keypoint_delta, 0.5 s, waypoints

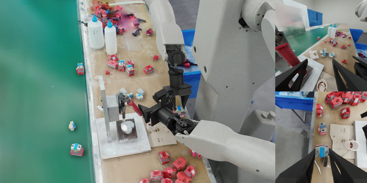R 173 940 853, 12 86 -49, -97 0 -24, 37. L 41 874 817, -59 16 79, 80 -1 60, 70. Camera 1027, 0 71 71, 100 0 0

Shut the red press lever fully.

R499526499494500500506500503 L501502500497503500493501491
